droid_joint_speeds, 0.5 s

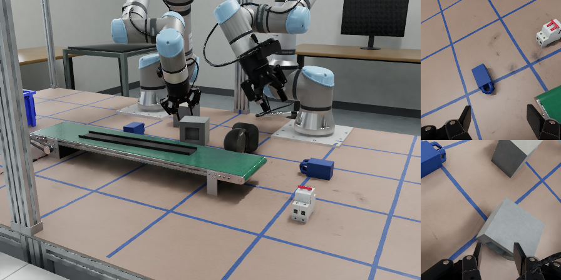R joints 120 -61 84 -82 -85 158, 371 23 121, -50 -15 -85, -69 67 28, 44. L joints -90 -87 -118 -66 122 -66, 431 368 208, -2 52 -86, 90 -37 -24, 75. Camera 1584 780 505, -83 -45 -32, -48 88 0

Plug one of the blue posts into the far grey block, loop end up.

[-0.05, 0.36, -0.39, 0.40, 0.02, 0.56, 0.50, 0.00, 0.00, 0.00, 0.00, 0.00, 0.00, 0.15]
